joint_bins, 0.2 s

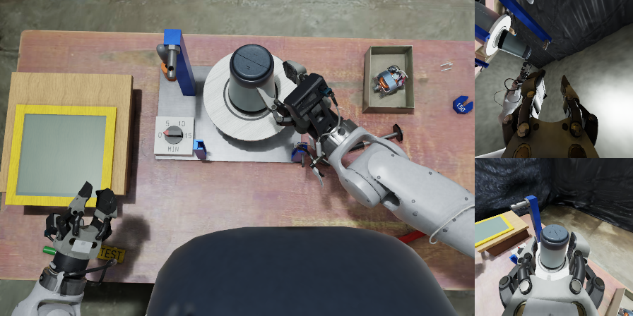R joints -41 -37 17 -110 -36 12 -5, 471 -34 297, 70 71 -11, 71 -70 3, 61. L joints 145 -62 -97 -121 -72 -21 -36, 259 270 286, 94 -32 10, 16 69 70, 27. Camera 188 23 1067, 17 0 -98, 3 -100 0

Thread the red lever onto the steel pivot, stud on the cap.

123 142 133 121 120 114 138 95 128 128 128 128 128 128 128 60
